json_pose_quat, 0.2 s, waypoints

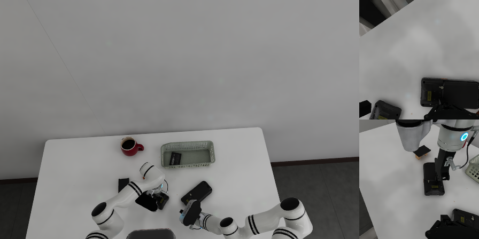R 259 -35 91, 33 48 -82, 83 -56 0, 0. L 352 79 35, 0 0 -100, 47 88 0, 0. Camera 71 -19 1275, 49 -1 -87, -3 -100 0
{"right": {"position": [0.259, -0.035, 0.091], "rotation": [0.141, -0.840, -0.449, -0.269], "gripper": 0.000}, "left": {"position": [0.352, 0.079, 0.035], "rotation": [0.001, -0.245, -0.970, -0.001], "gripper": 0.000}}

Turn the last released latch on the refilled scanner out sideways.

{"left": {"position": [0.356, 0.081, 0.038], "rotation": [-0.002, -0.409, -0.912, 0.002]}}
